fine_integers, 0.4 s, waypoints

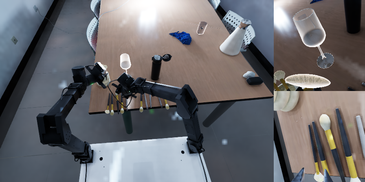R 344 103 119, 40 45 -80, -26 -78 -57, 22. L 427 178 222, 68 -64 -36, -73 -59 -34, 7. Camera -179 22 881, 57 -3 -82, -8 -100 -2
34375,10328,11860,-24986,5099,-4313,2177,42745,17759,22206,20470,-12920,16389,737

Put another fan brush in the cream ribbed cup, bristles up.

32917,15178,7730,-27614,2467,-7966,1766,51322,22398,24026,24908,-8826,13062,0
